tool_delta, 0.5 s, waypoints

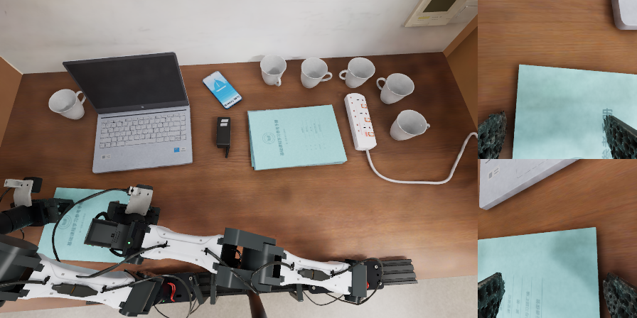R -317 756 141, -38 72 58, 87 48 -3, 83. L -551 765 152, 22 84 50, 97 -24 -3, 84. Camera 789, -1 93 36, 100 1 0

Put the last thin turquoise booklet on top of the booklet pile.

R491472494508495505501 L494528510492499496501
